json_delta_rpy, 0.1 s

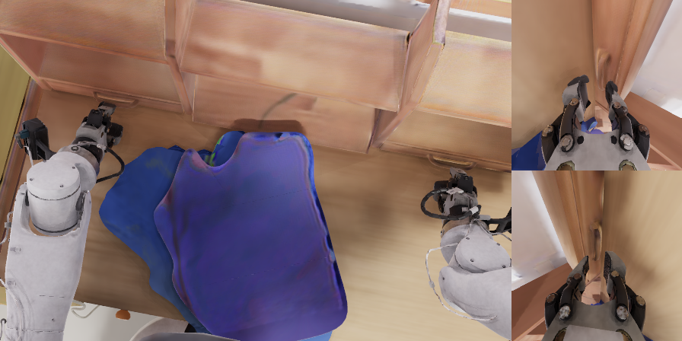R 487 -330 52, 75 -1 -66, -66 0 -75, 26. L 490 310 49, 75 -1 -66, 66 -1 75, 28. Camera 215 -17 1165, 19 4 -98, 18 -98 0

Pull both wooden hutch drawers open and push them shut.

{}
